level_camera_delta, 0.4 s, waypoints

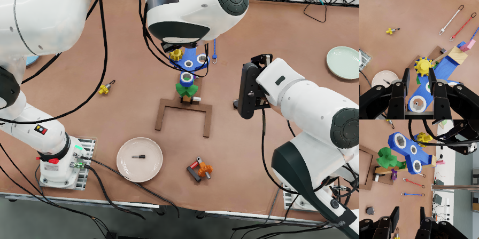R 195 624 407, -25 64 72, 0 -75 66, 37. L -1 633 507, -27 88 40, 85 2 53, 32. Camera 1153, 1 92 39, 100 -1 0

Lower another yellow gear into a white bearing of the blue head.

R560560582467500513499 L408505577474541502508
